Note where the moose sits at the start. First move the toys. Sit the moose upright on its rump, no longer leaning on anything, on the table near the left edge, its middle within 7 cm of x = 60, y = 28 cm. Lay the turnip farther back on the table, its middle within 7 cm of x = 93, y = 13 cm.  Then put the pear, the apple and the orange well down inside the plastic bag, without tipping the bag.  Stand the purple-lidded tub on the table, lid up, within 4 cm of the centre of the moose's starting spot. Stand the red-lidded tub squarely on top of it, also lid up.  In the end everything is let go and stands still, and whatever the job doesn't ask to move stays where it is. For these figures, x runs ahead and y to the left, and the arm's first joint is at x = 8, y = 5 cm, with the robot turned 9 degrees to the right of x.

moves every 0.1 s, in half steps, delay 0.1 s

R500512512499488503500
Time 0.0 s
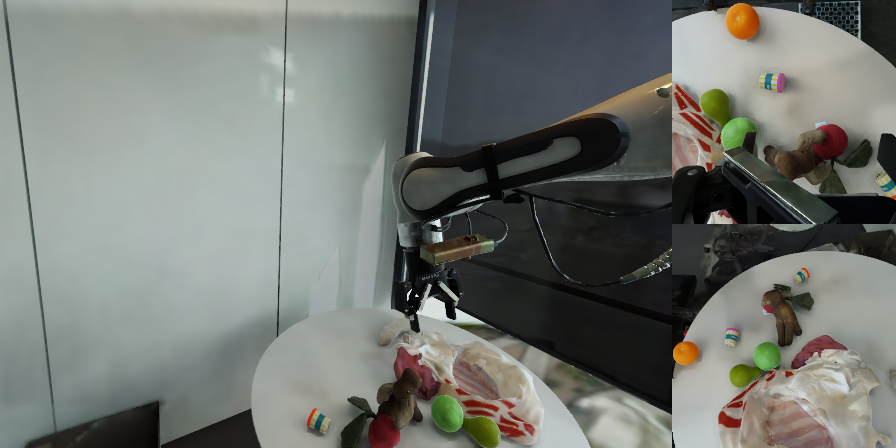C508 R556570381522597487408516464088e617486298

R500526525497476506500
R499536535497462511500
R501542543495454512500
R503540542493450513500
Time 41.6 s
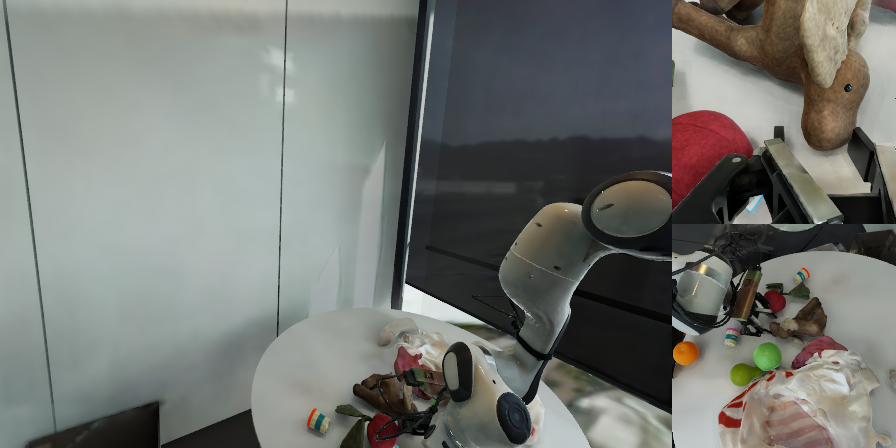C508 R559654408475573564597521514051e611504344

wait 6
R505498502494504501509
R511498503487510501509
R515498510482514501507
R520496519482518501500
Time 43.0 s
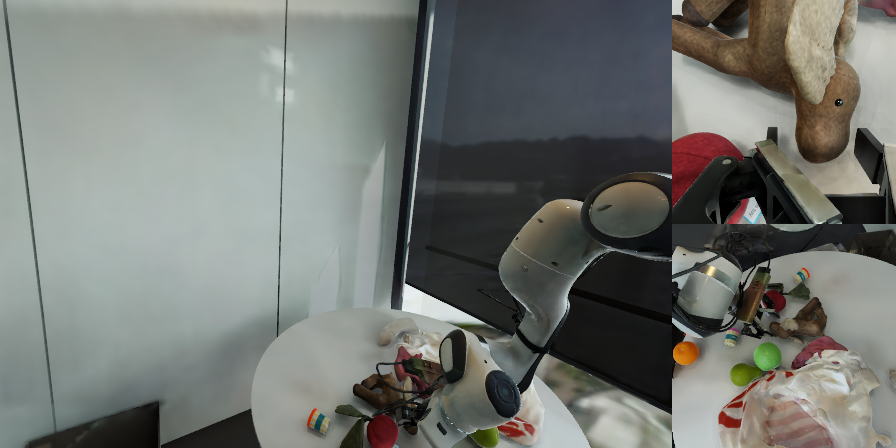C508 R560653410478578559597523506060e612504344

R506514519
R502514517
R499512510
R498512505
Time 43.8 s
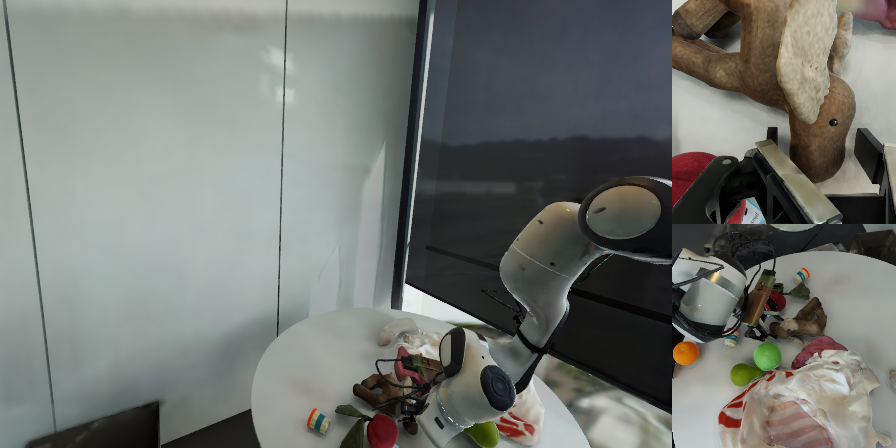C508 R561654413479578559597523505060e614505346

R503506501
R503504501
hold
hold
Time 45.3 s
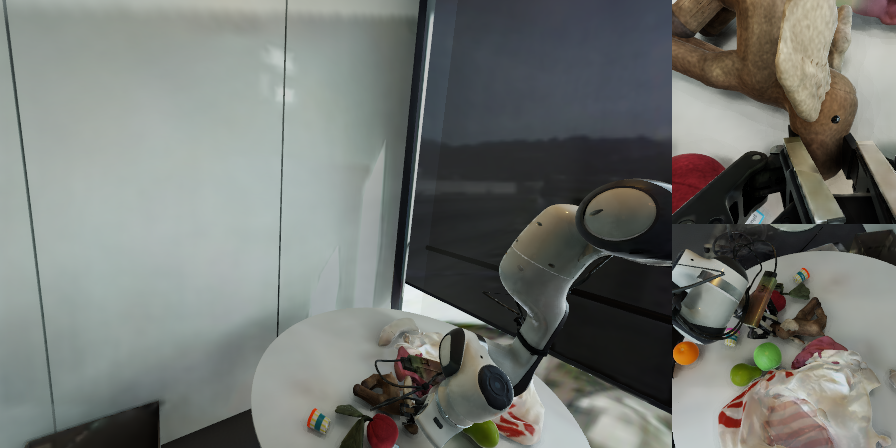C508 R561655414479579558597523504031e614506347

R500498500500500500468
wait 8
R502490499
R502480499
R502470499
R503460501
R504456503
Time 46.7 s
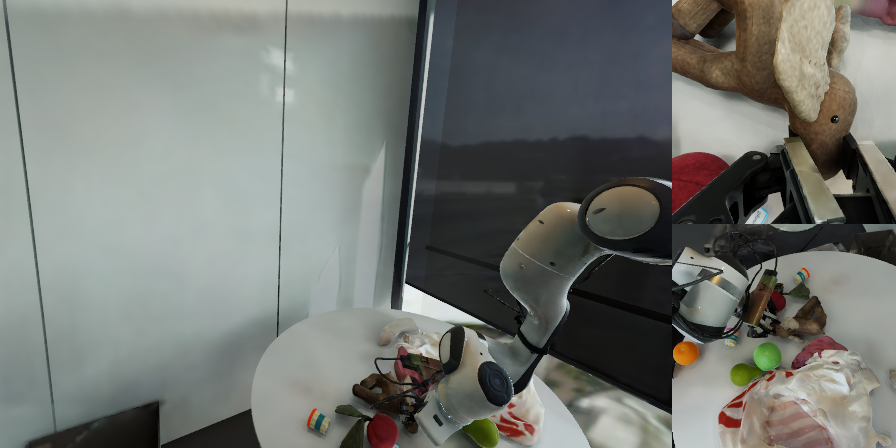C508 R560653413479579557597523504031e614505346

R505456502e513474470
R507468501e513480477
R510480497
R511490494
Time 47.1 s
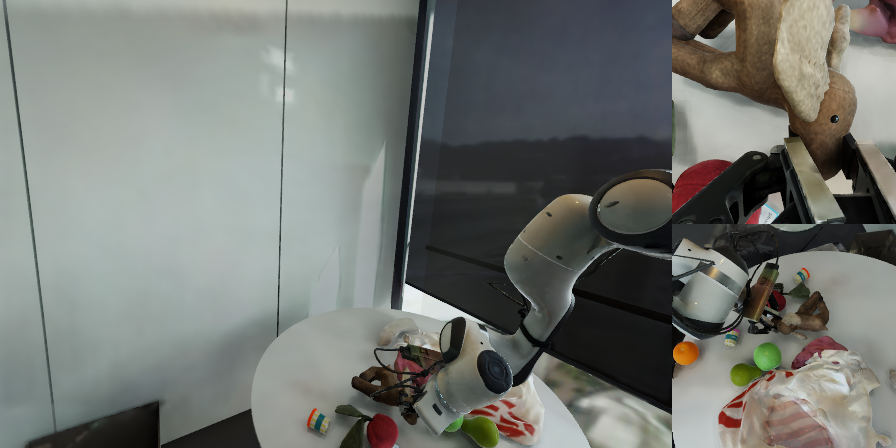C508 R560648414479579557597523504031e615503344

R510494492
R508494493
R506494494
R507494496
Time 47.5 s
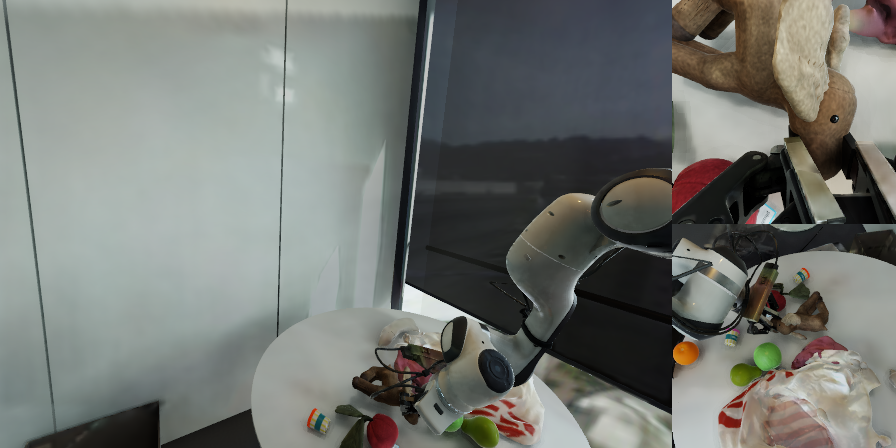C508 R560648414479579557597523504031e615502343

R506494499
R503496501
R502498504
hold
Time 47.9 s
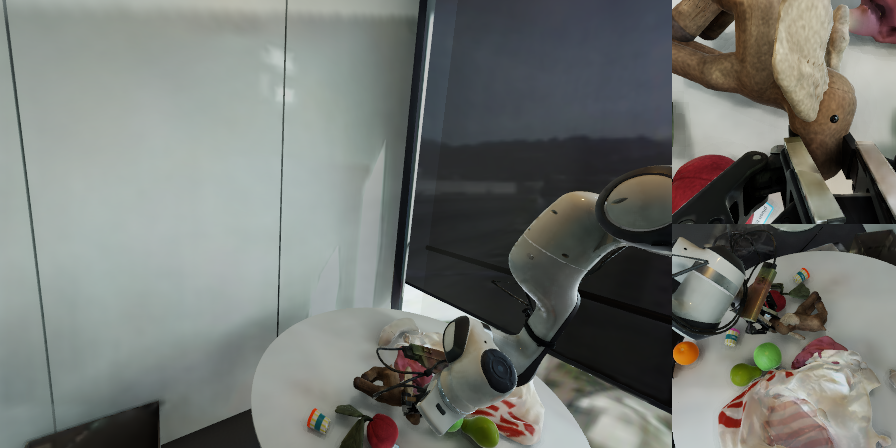C508 R561647413479579557597523504031e616502343

hold
hold
hold
hold
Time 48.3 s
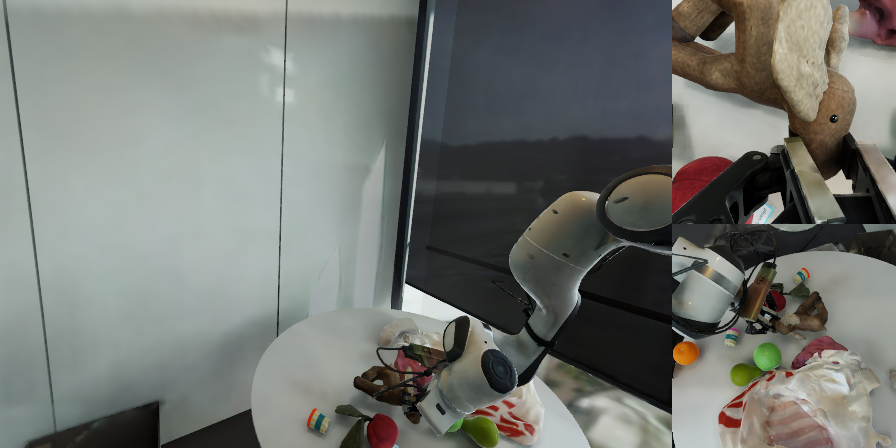C508 R561647414479579558597523504031e616502342

hold
R497484499499506498490
R498466496499512494490
R497450495497516490490
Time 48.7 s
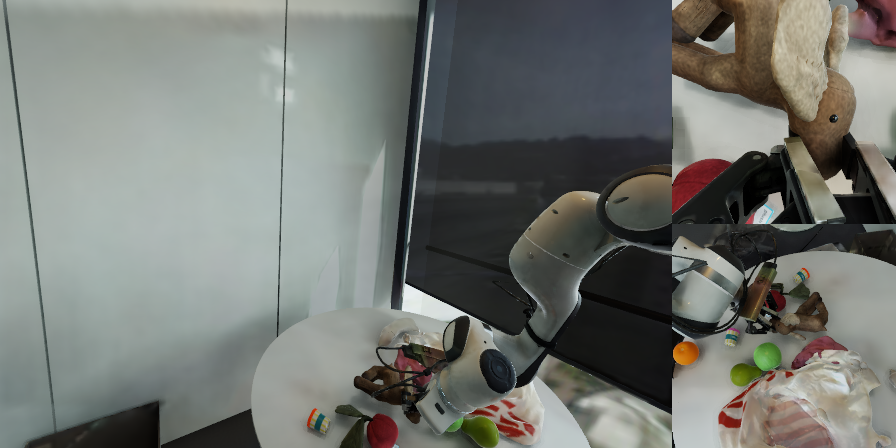C508 R561646414481579558597522502031e615501342

R499436494498516488490
R500430491497516490490
R500428488495516491490
R502430487493518492490
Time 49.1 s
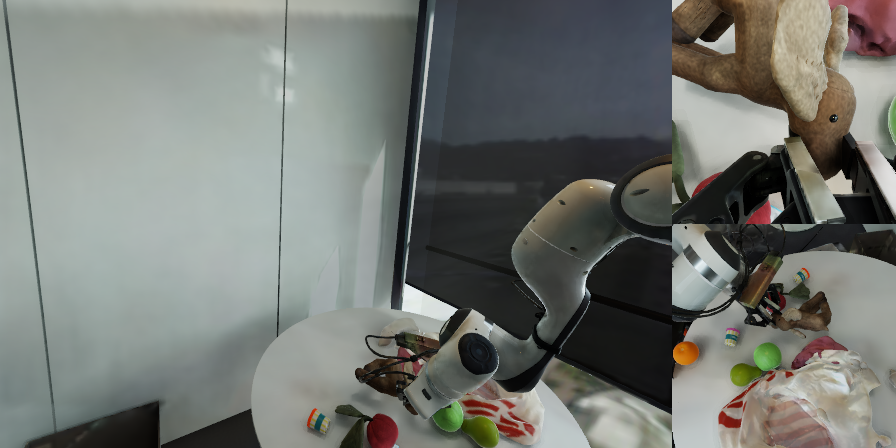C508 R560639414492581558598516491031e613497335

R504430486492520493490
R503430489492520493490
R506430490493520492490
R504432491493520492490
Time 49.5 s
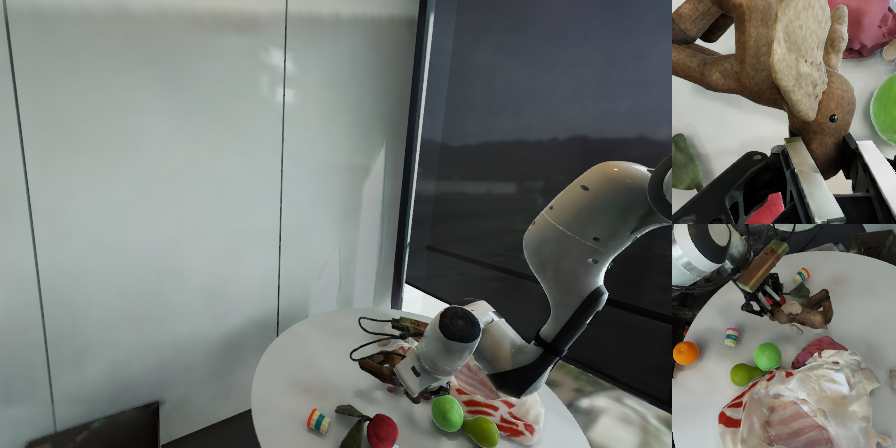C508 R560630413502584554597512478031e613493326

R503434489492520493490
R499436489491520496490
R498436492489520497490
R493424488484526500490
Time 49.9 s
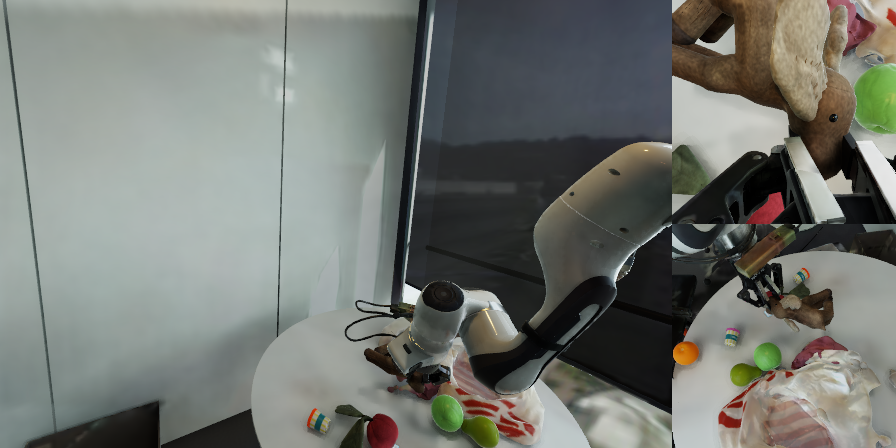C508 R561622412510587548594508466031e613490318

R488412486479534503490
R478402485476536506490
R468400483474536512490
R460408481472536515490
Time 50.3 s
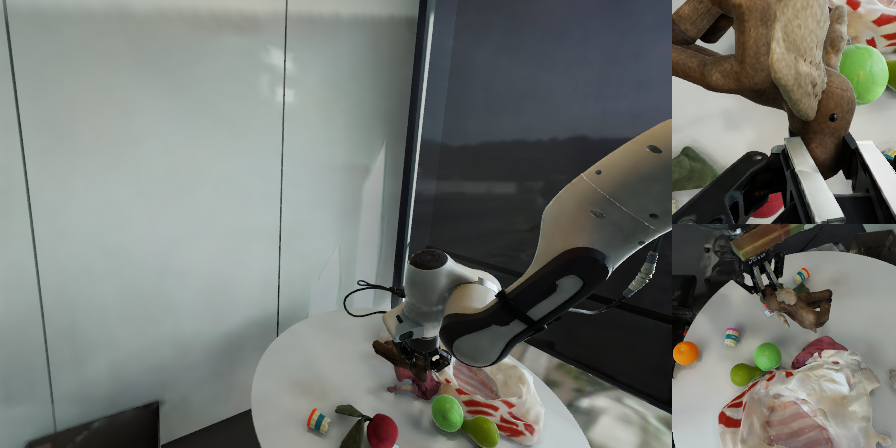C508 R560609407517593532584504445031e614487309

R457418480469534519490
R451428477469534522490
R446436477470532524490
R444446476469532526490
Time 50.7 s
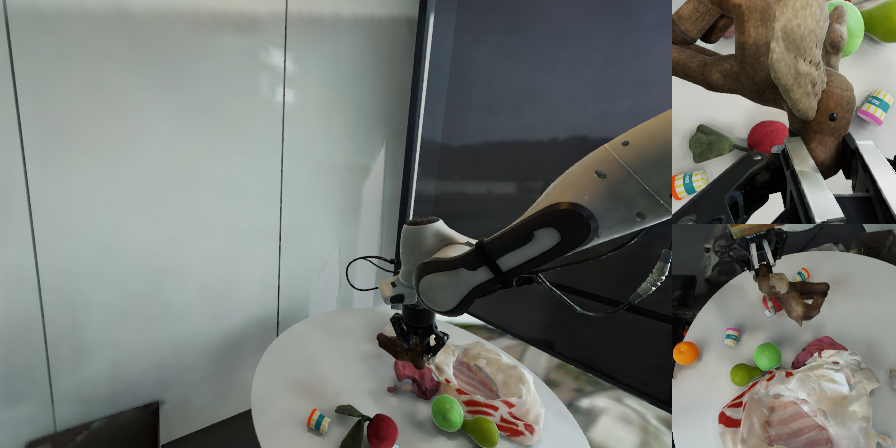C508 R556600402513598516573502431031e614487305

R441452475470532528490
R443460474469530531490
R444464476469530531490
R446470477470530532490
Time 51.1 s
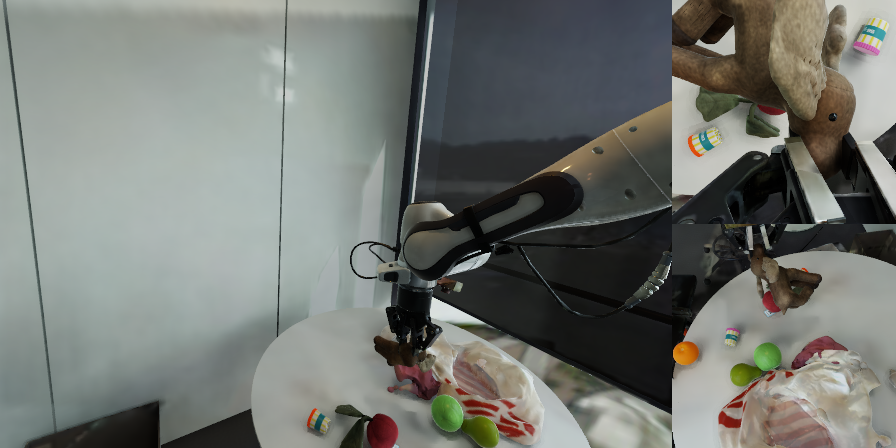C508 R548594395499600498560498420030e614487305

R447474479471530534490
R450480480471528534490
R452482479472528536490
R452486479473528538490
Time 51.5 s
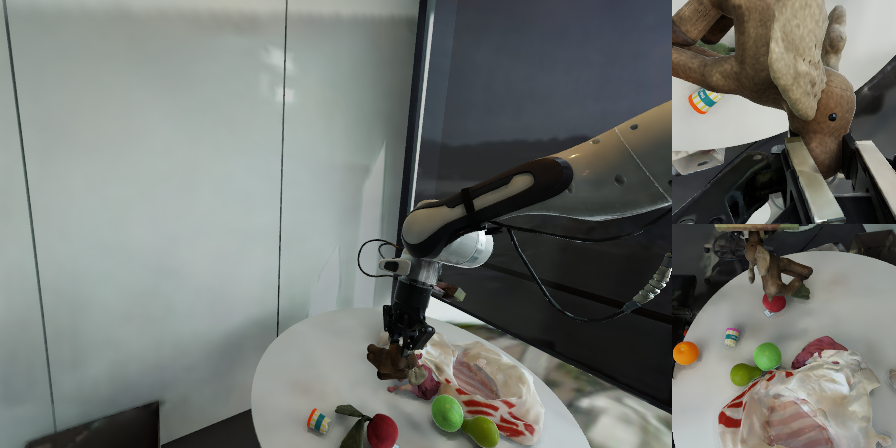C508 R538592387477596481546493411030e615487305

R455492477473528538490
R458496473473526538490
R460498472476526539490
R460500472476526540490
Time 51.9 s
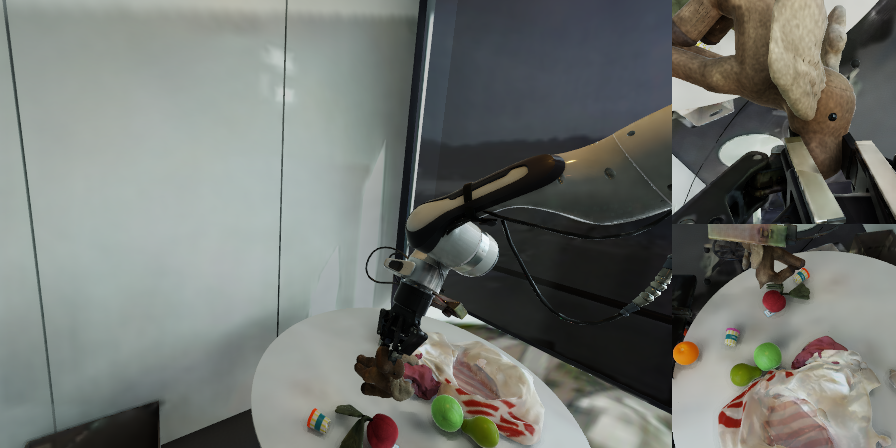C508 R530591381455585471535487407030e615487306

R461504474478526539490
R461514476481526540490
R461522476481524540490
R463536479482524542490
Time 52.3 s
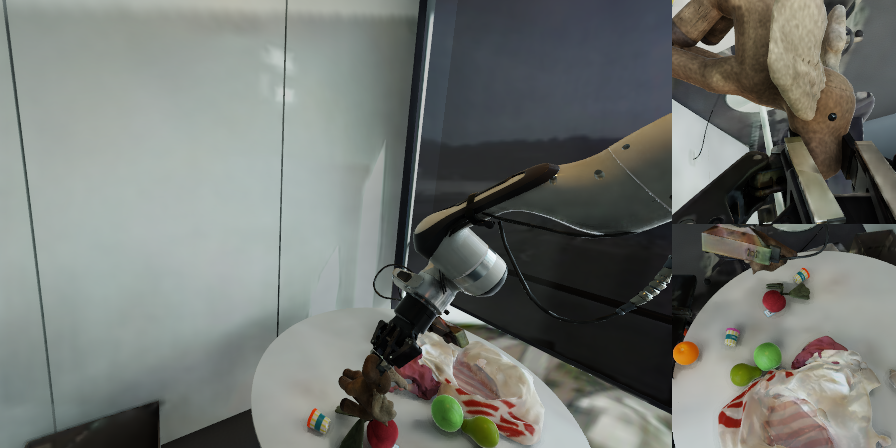C508 R523592375436570467528481406030e615487306

R465548483482524542490
R472570490486520533490
R477584495490514524490
R480578502494508515490
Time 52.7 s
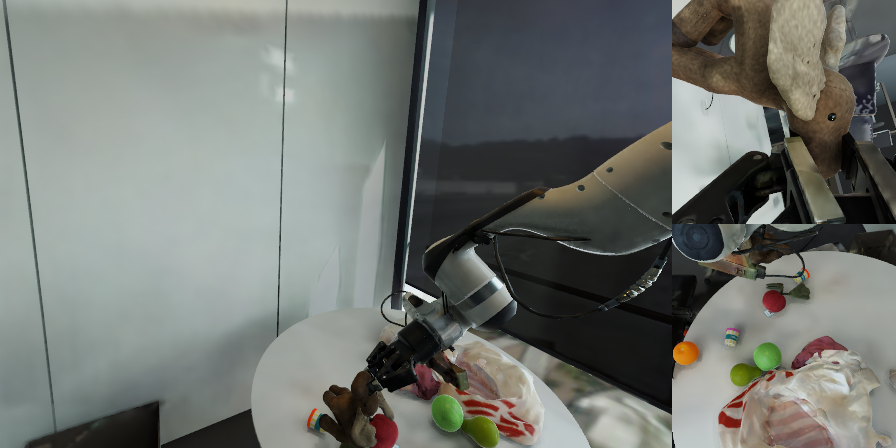C508 R518599369419550469522477405030e614488310

R485572510497506506490
R488564516
R490558519
R491552521
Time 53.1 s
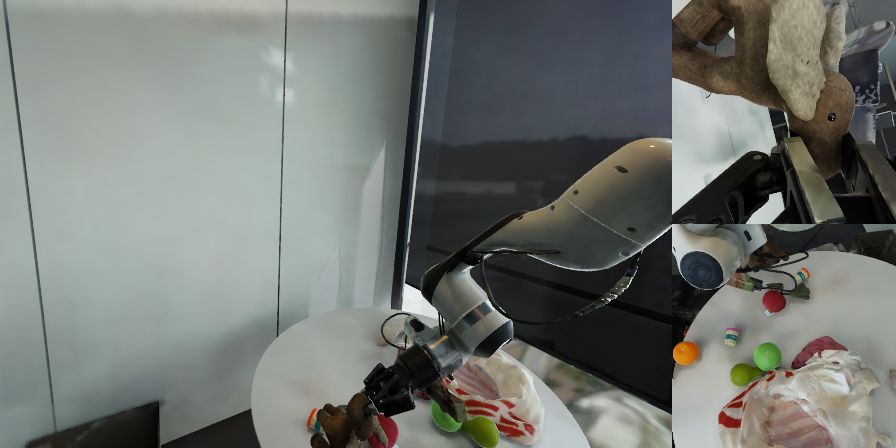C508 R517608367416545469521475405030e612490317

R492542523
R490538524
R491534525
R491534525504502495490
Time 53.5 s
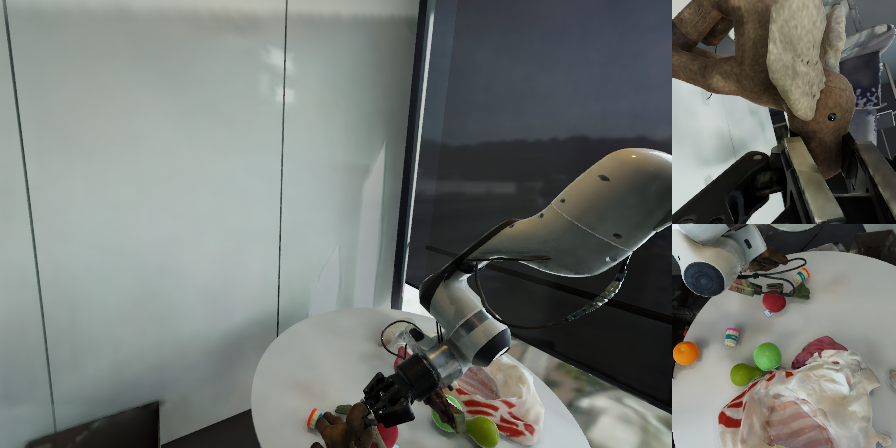C508 R517611366416545469521475405030e611491320

R491536525
R490536524
R490534524
R490530524
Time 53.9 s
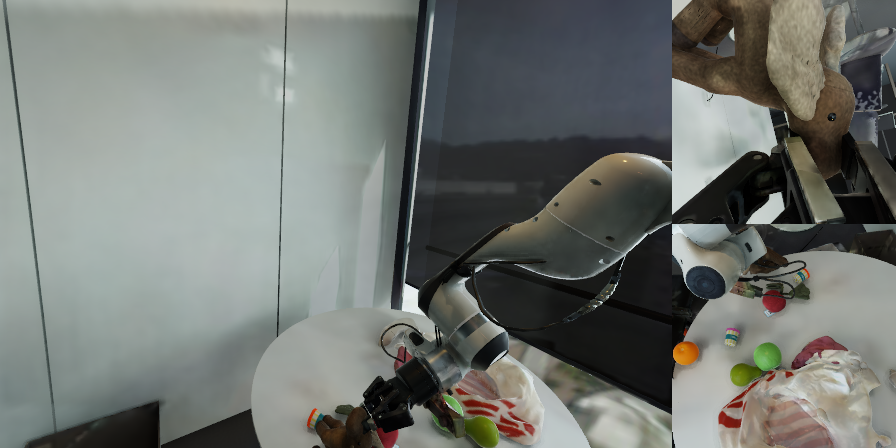C508 R517614367416545470521476405030e610492322

R490524524
R491520525
R491518525
R492518523
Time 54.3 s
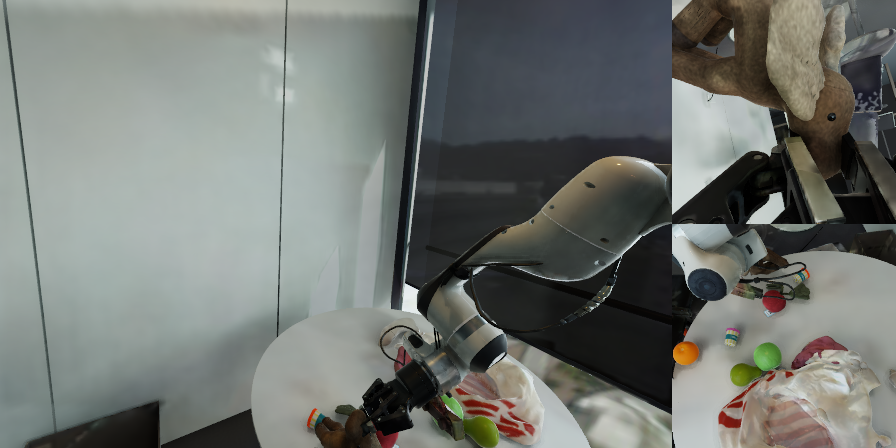C508 R517615367416545470521476405030e610492324

R492518523
R494516519
R496512514
R499508510
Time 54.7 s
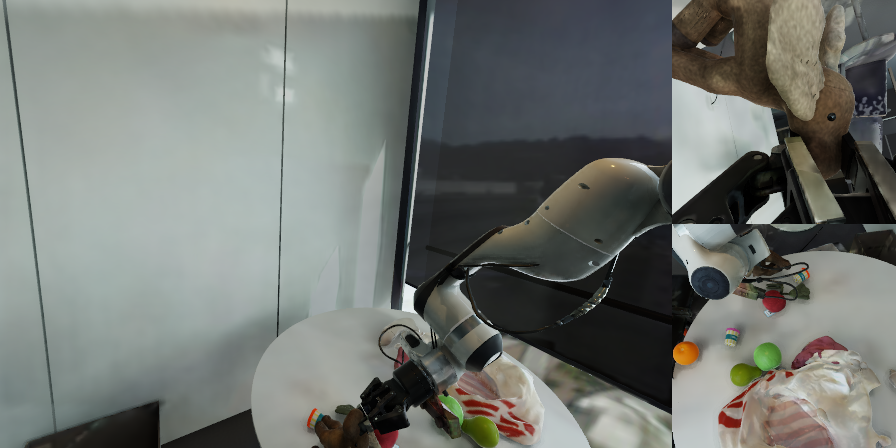C508 R516617369417547471520477405030e609493325

R500502504
hold
R504498498
R503496496
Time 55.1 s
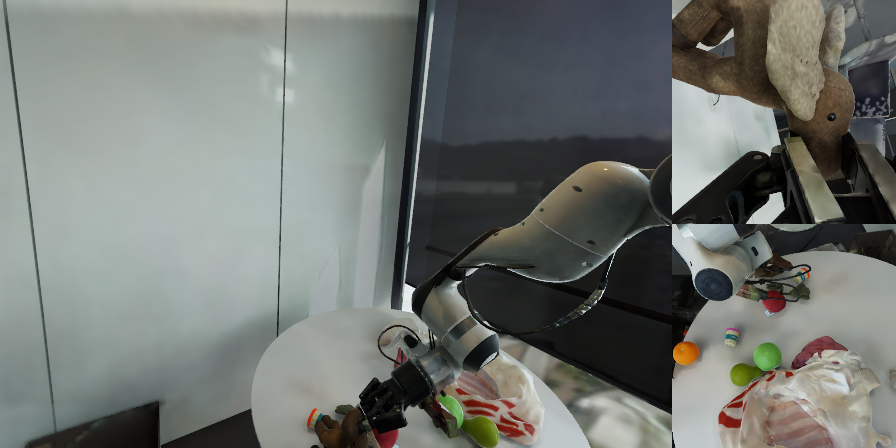C508 R515617370417547471520477405030e609494326

R503496496
R503496496
R503496496
R503496496
R503496496
R503496496
R503496496
R503498496
R503498496
R503498496
R504500495
R504500495
R503500496
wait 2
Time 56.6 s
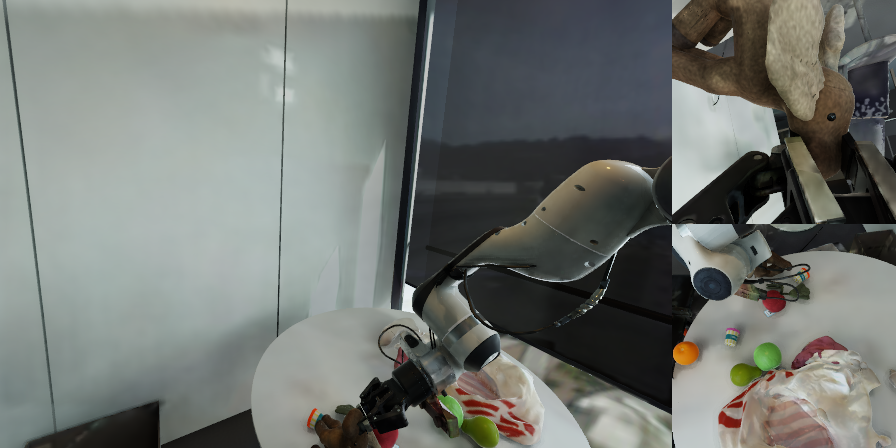C508 R516617370417547471520477405030e609493325

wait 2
R500506500
R498512501497498499490
R498514501
R497520504
R497524504496500497490
R497526504
R496524505
R497520506
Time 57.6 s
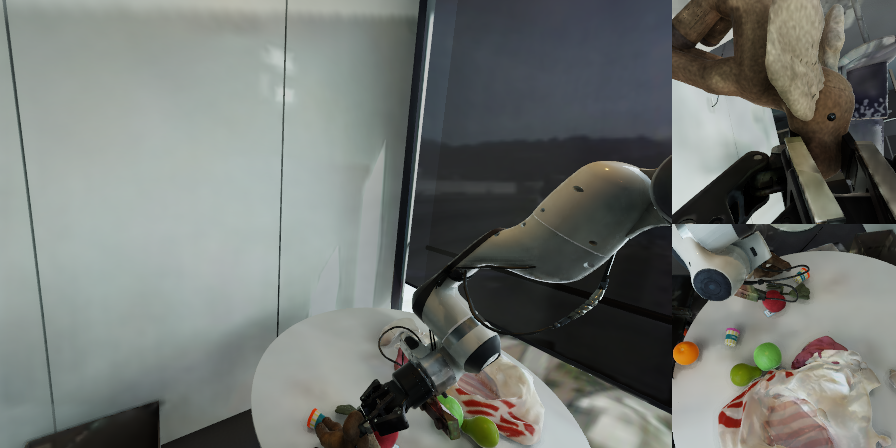C508 R516618369417548471520476405030e609494326

R495518507
R496516509
R496516509
R495514507
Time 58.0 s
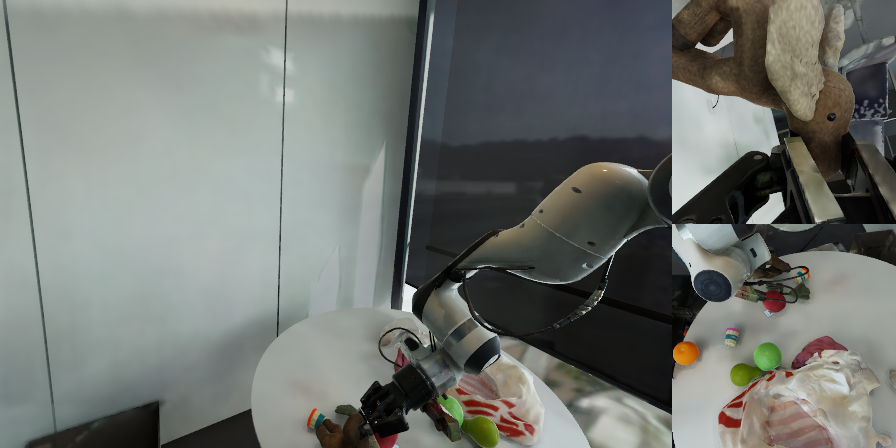C508 R516619369417548471520475405030e609494326

R493510508
R494504506
R496502505
hold
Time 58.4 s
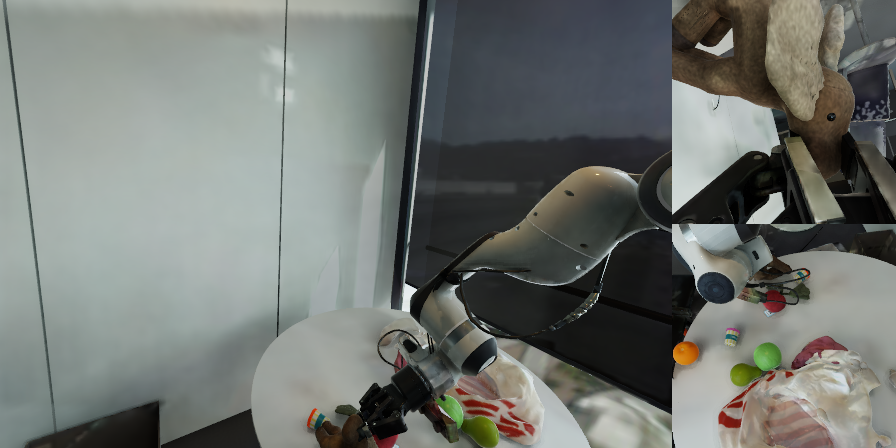C508 R516621370417548470519475405030e608495328

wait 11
R502502499
R502504499
R502506499
R502506499
R501504497
R501504497
R501504497
R502504499
R502504499
hold
hold
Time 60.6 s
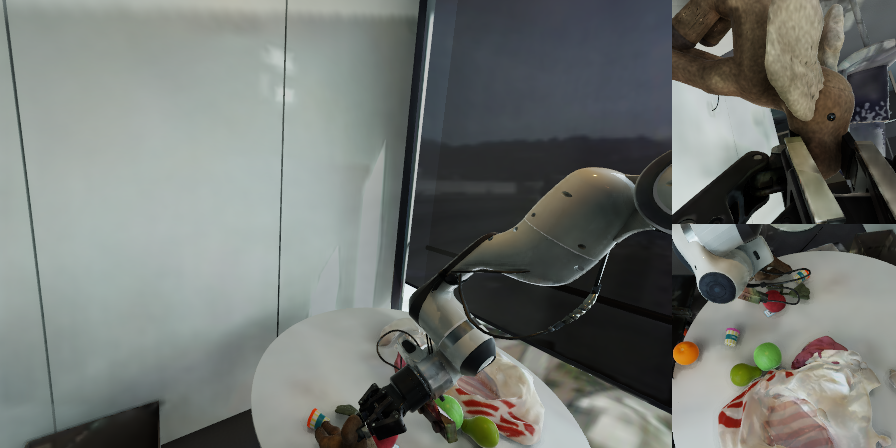C508 R515622370418548470520475405030e608495329

hold
hold
hold
R499500503500500500540
R499500503500500500540
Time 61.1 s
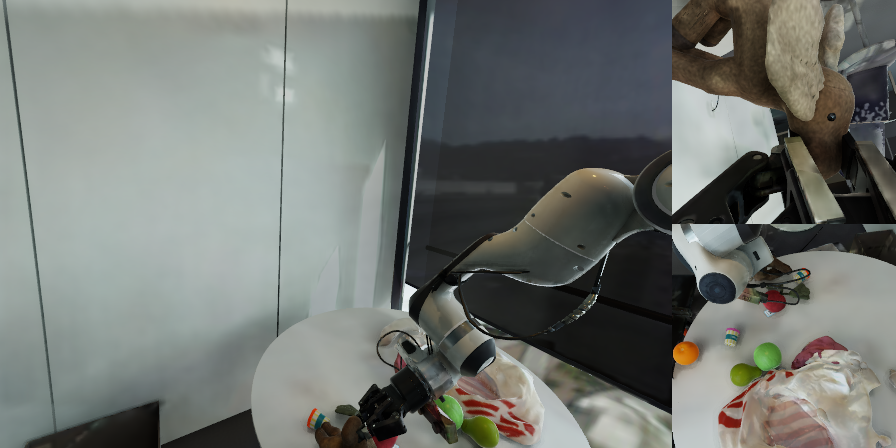C508 R515622370418548470520475405030e608495329

R499500503500500500540
R499500503500500500540
R498500501500500500540
R498500501500500500530
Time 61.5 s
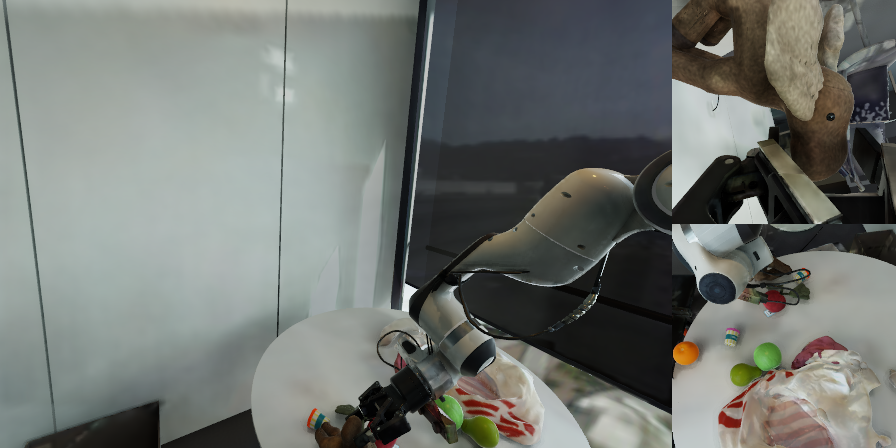C508 R516622370418548470520475405068e608495329

R498500501500500500521
R498500501500500500511
hold
hold
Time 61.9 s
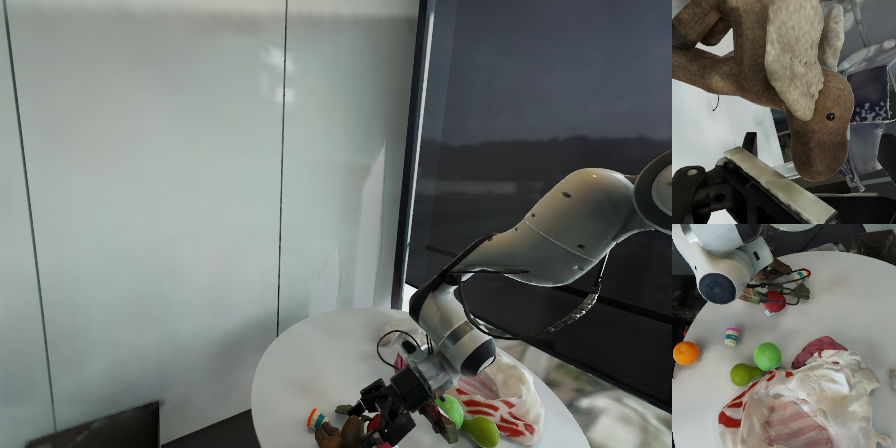C508 R516622370418548470520475405088e608495329

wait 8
R530486513
R559470525
R588468548498500496500
R605462563497500495500
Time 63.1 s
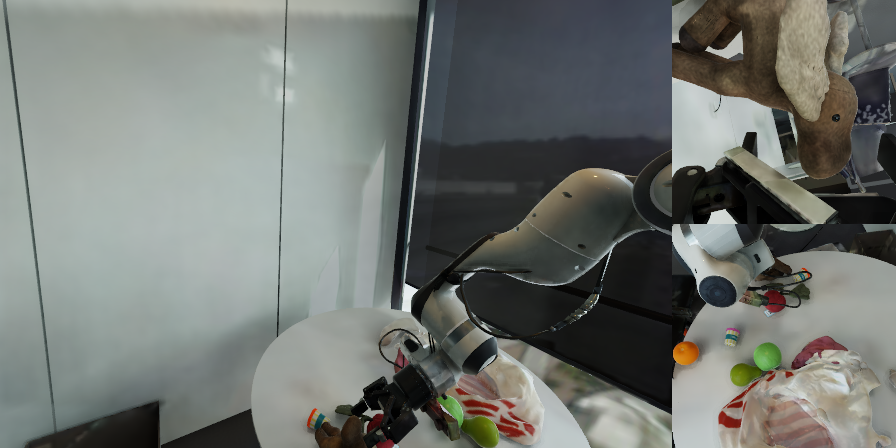C508 R520622374418550471519476405088e610495329

R592472559494504481500
R571482550492508468500
R544490535491510459500
R532498528493512454500
